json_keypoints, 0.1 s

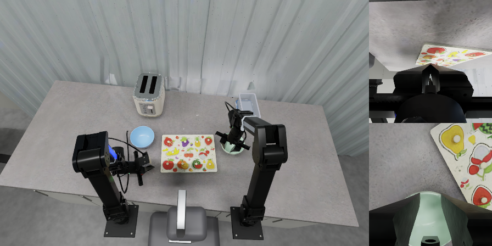R 317 -214 95, -15 8 -99, 48 88 0, 29. L 222 163 66, 22 -77 -60, 96 28 -1, 0. Camera -104 19 1037, 52 -1 -86, 2 -100 2
{"right": {"points": [334.3, -224.2, 213.6, 305.1, -236.0, 95.3, 328.7, -192.9, 95.3]}, "left": {"points": [195.1, 255.6, 137.7, 231.1, 165.8, 66.0, 211.9, 160.2, 66.1]}}

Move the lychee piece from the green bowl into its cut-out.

{"right": {"points": [330.5, -235.9, 223.4, 303.0, -248.0, 104.6, 326.4, -204.3, 105.1]}, "left": {"points": [194.5, 258.7, 145.5, 231.2, 165.8, 78.3, 211.9, 160.3, 78.3]}}
